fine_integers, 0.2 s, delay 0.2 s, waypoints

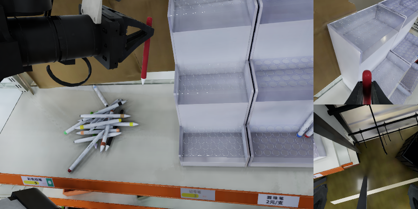R 276 -353 302, 45 1 -89, -1 -100 -2, 90. L 327 187 308, 75 -48 -45, -48 -87 12, 9. Camera 57 6 550, 47 35 -81, 37 -91 -18
27551,-35272,30191,-30420,256,-7170,8960,32711,18713,30810,23491,-5185,13961,879

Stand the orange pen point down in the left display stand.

27553,-35270,30199,-30418,256,-7174,8960,34450,11859,32810,20715,-5954,16535,0
